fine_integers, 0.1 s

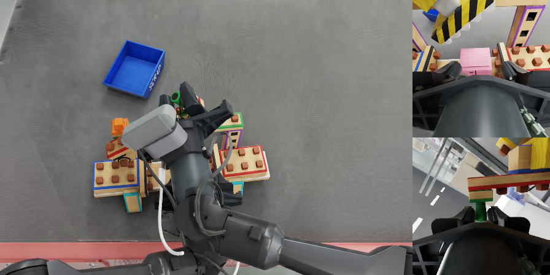R 343 12 314, 98 14 -15, -20 83 -53, 18. L 290 -20 99, 85 2 -53, 3 -100 0, 61. Camera -6 -4 840, 46 -5 -88, -4 -100 3
34283,1247,31355,-5968,16263,-3125,1790,29000,-1985,9903,-27358,-335,-15113,6145

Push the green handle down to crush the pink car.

34295,1249,31356,-5967,16264,-3123,1416,30816,-2100,10599,-26152,-498,-16104,6152
